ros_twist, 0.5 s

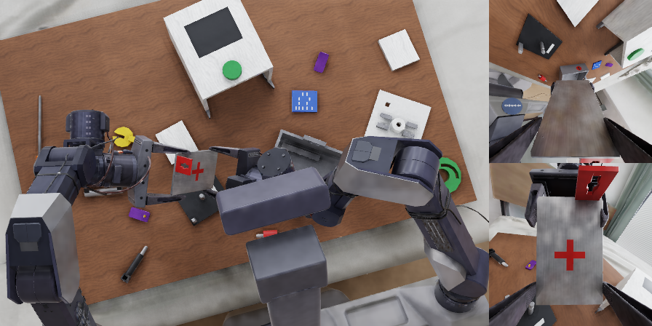R 308 52 186, 52 71 -47, 85 -41 33, 78. L 311 109 251, -22 -85 -47, 86 -40 32, 78. Camera 136 39 1342, 15 -4 -99, -28 -96 0

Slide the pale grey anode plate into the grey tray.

right_twist: {linear: {x: 0.002, y: -0.001, z: -0.002}, angular: {x: 0.00, y: 0.00, z: 0.00}}
right_gripper: {position: 0.038}
left_twist: {linear: {x: -0.002, y: 0.000, z: -0.002}, angular: {x: 0.00, y: 0.02, z: 0.00}}
left_gripper: {position: 0.091}
